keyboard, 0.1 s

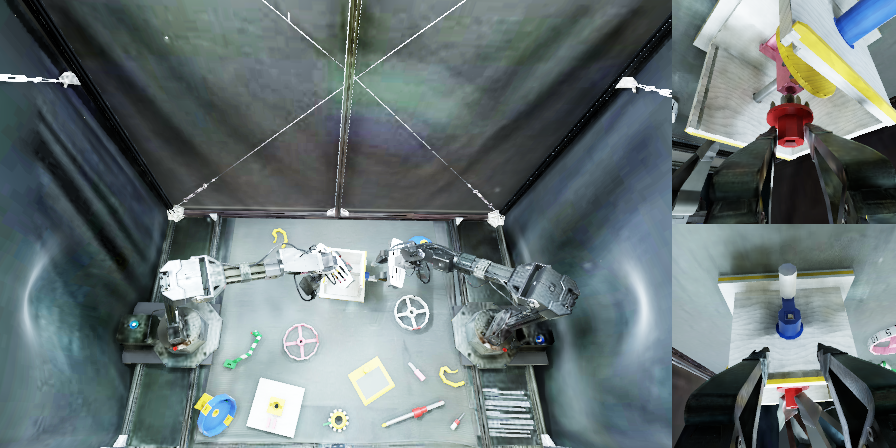R 162 1125 411, -51 86 4, -11 -2 -99, 35. L 67 1105 418, 37 89 28, -64 2 77, 20. Camera 1236, 3 89 46, 100 -3 0

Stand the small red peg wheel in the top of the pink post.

L> r1 x13
